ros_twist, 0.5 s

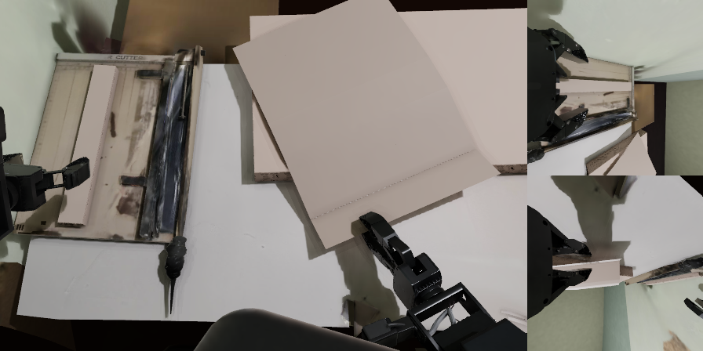R 355 -143 55, 78 46 -42, 38 19 91, 3. L 423 404 134, 64 -1 -77, -2 -100 0, 72. Camera 145 35 838, 35 2 -94, 5 -100 0

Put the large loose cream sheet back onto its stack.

right_twist: {linear: {x: 0.026, y: -0.058, z: 0.046}, angular: {x: 0.00, y: 0.00, z: 0.00}}
right_gripper: {position: 0.000}
left_twist: {linear: {x: 0.000, y: 0.000, z: 0.000}, angular: {x: 0.00, y: 0.00, z: 0.00}}
left_gripper: {position: 0.072}
